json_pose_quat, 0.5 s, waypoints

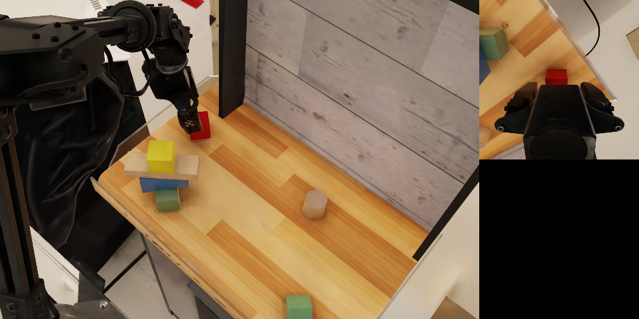R 332 144 51, 13 -11 -99, 65 76 0, 51. Camera 33 -195 597, 42 36 -83, 65 -76 0
{"arm": {"position": [0.332, 0.144, 0.051], "rotation": [0.079, 0.346, 0.935, -0.030], "gripper": 0.051}}

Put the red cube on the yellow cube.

{"arm": {"position": [0.335, 0.137, 0.027], "rotation": [0.078, 0.348, 0.934, -0.034], "gripper": 0.052}}
